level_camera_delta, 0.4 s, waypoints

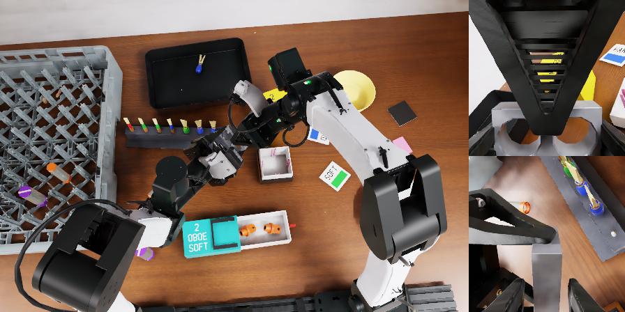R 1 770 344, -68 74 -5, 43 45 78, 31. L -19 784 337, 64 18 75, 60 49 -63, 62. Camera 915, -1 93 36, 100 1 0

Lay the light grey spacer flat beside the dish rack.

R501500501500500500469 L500499500500500500464
